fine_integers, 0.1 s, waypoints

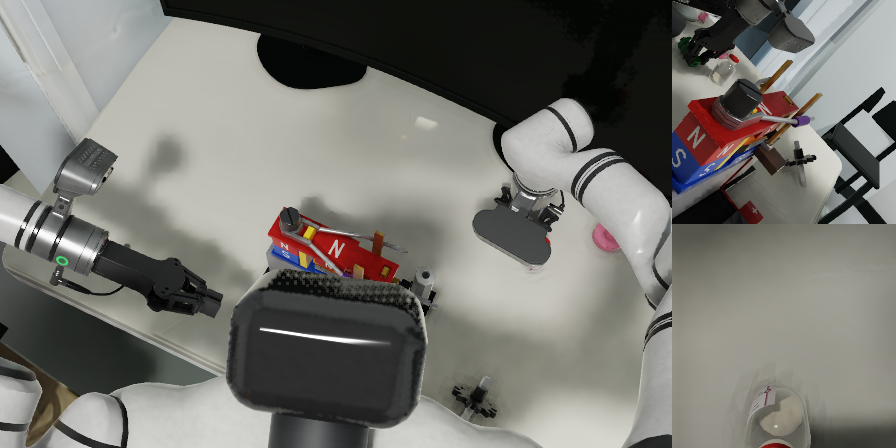R 444 -237 23, 17 -13 -98, 47 88 -4, 28. L 205 159 189, -18 -91 -37, -74 -12 66, 12. Camera -44 -20 981, 42 5 -91, 13 -99 0
44354,-23727,2304,7010,28541,-1280,2821,20468,15887,18908,17410,-9112,3866,1241

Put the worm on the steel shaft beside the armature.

44455,-23508,2275,6871,28608,-1215,2924,20535,15933,18980,17426,-9145,3920,1253
